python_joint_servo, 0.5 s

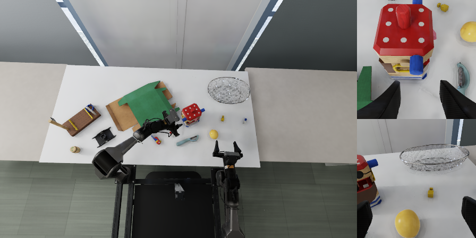R joints 2 0 1 2 19 2, 181 -294 176, 97 1 -25, 0 -100 -4, 100. L joints -41 92 -58 -45 21 53, 301 -16 170, 37 -61 -70, -86 -52 0, 45. Camera 0 0 1108, 32 -2 -95, 3 -100 3
right.servo_j([0.044, 0.003, 0.009, 0.028, 0.337, 0.036])
right.gripper.move(0.100)
left.servo_j([-0.721, 1.607, -1.008, -0.781, 0.371, 0.924])
left.gripper.move(0.045)

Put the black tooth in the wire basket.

left.servo_j([-0.718, 1.641, -1.028, -0.866, 0.361, 1.025])
